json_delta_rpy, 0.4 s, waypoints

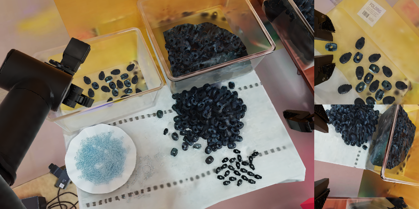R 327 -375 175, 57 8 -82, 19 -98 4, 82. L 604 118 26, 27 -14 -95, -73 -68 -10, 27. Camera 172 46 879, 35 -14 -92, -37 -93 0

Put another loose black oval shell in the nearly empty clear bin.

{"right": {"position": {"x": -0.3, "y": -0.1, "z": 0.0}, "rotation": {"roll": 0.0, "pitch": 0.1, "yaw": 0.0}}, "left": {"position": {"x": -33.7, "y": 8.0, "z": 136.9}, "rotation": {"roll": 0.0, "pitch": -0.1, "yaw": 0.1}, "grip": 0.33}}
